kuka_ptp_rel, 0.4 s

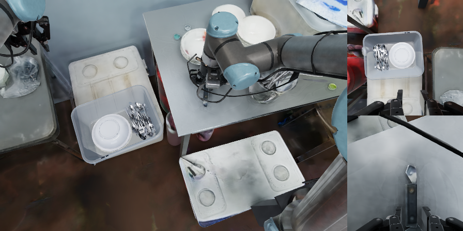R joints 91 -70 117 -137 -90 25, 513 -261 24, 0 0 -100, 41 91 0, 37. L joints 65 -61 68 -97 -90 -25, 686 223 237, 0 0 -100, 0 100 0, 30. Camera 148 -4 756, 37 -13 -92, -32 -95 0

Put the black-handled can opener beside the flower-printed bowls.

R: PTP_REL {A1 2.54, A2 -6.11, A3 -6.08, A4 12.64, A5 -1.88, A6 -3.75}
R: GRIP(0.0)
L: GRIP(30.2)
